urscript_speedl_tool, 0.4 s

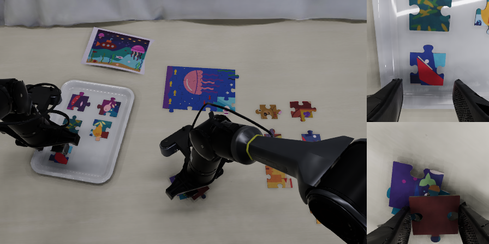R 27 738 234, -10 99 -7, 78 12 61, 44. L -292 698 309, 3 100 4, 98 -2 -18, 52. Camera 754, 0 88 47, 100 0 0

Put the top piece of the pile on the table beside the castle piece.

speedl(in_tool([-0.002, 0.000, -0.019, 0.00, -0.01, 0.00]), a=5) # right
rq_move(158) # right
speedl(in_tool([0.000, 0.000, 0.000, 0.00, 0.00, 0.00]), a=5) # left
rq_move(122) # left
